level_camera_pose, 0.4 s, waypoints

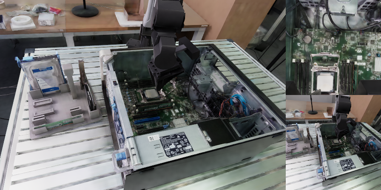R 100 423 456, 31 95 7, 33 -4 -94, 38. Camera 512, 9 72 69, 99 -12 0
R525606364531595507533496406038

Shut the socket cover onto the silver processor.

R525598367499600502528502404030
